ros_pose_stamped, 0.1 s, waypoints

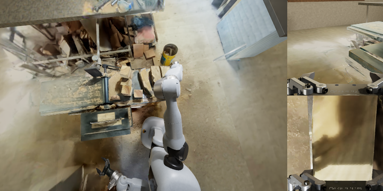R 48 -779 65, 3 -7 -100, 94 34 0, 98. L 538 209 99, 94 -17 -29, -18 -98 0, 102. Camera 233 -394 968, 3 -15 -99, -97 -22 0
right_pose: {position: {x: 0.0480, y: -0.7791, z: 0.0655}, orientation: {x: 0.573, y: 0.818, z: -0.023, w: 0.033}}
right_gripper: {position: 0.0976}
left_pose: {position: {x: 0.5376, y: 0.2095, z: 0.0986}, orientation: {x: 0.800, y: -0.071, z: 0.593, w: 0.053}}
left_gripper: {position: 0.1018}

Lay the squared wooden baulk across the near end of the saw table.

right_pose: {position: {x: 0.0489, y: -0.7830, z: 0.1149}, orientation: {x: 0.572, y: 0.819, z: -0.024, w: 0.035}}
right_gripper: {position: 0.0561}
